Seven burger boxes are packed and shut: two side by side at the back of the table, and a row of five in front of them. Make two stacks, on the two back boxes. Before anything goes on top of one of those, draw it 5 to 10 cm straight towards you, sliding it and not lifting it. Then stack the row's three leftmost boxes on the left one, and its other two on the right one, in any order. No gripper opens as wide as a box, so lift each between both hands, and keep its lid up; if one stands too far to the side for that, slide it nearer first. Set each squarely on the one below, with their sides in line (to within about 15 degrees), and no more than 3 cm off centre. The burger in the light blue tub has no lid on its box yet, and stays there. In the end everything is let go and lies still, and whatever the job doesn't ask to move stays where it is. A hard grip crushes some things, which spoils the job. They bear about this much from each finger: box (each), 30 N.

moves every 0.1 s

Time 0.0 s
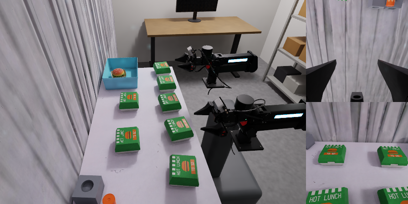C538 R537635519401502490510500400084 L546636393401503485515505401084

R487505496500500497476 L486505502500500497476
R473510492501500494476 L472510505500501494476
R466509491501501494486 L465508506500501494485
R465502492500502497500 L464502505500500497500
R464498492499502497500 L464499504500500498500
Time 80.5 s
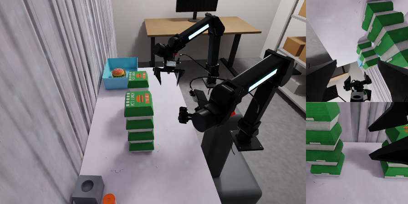C538 R522635456498553415600509504083 L537635392461570560408464482082

done
